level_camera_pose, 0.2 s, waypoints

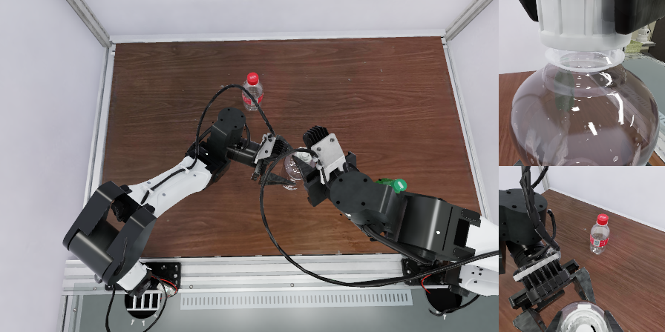R 103 511 150, -48 52 71, 82 -1 57, 32. L 101 611 145, 94 10 -33, -33 -5 -94, 64. Camera 786, -1 97 25, 100 1 0
R526628288452552571582499557032 L525653286594510467467495406064

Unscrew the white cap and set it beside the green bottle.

R526627286433552554562499578000 L525652285593509465465497406023
